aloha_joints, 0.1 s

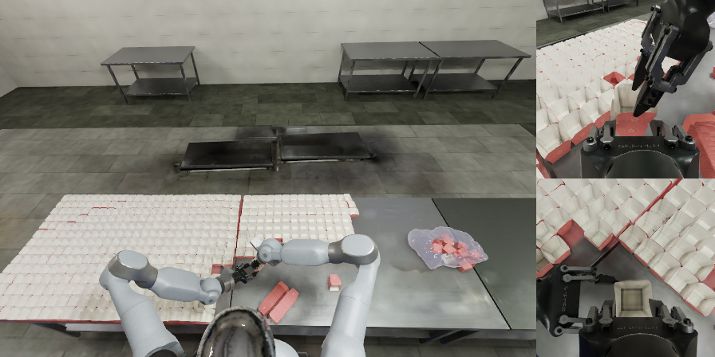R joints 30 68 -87 101 128 -37 35, 468 31 162, 24 25 -94, 70 -71 -1, 51. L joints 153 45 -64 -115 -87 -17 -25, 460 45 125, 58 -57 -58, -70 -71 0, 51. Camera -47 -65 1322, 70 3 -72, 2 -100 -2
[2.668, 0.785, -1.111, -2.009, -1.515, -0.293, -0.434, 0.50, 0.528, 1.179, -1.510, 1.764, 2.237, -0.652, 0.607, 0.50]

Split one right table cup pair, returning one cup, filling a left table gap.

[2.675, 0.817, -1.080, -1.991, -1.522, -0.335, -0.440, 0.48, 0.576, 1.175, -1.510, 1.780, 2.274, -0.666, 0.613, 0.48]
